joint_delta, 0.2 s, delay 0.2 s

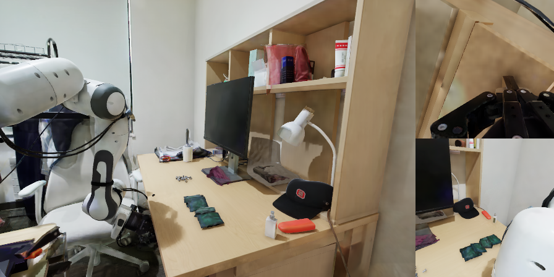R joints 30 64 11 -110 -115 112 -128, 516 214 -168, 78 -40 -47, 59 24 77, 0. Camera 191 -551 390, 58 80 -16, 81 -59 2

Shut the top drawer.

R493505480535492518471500
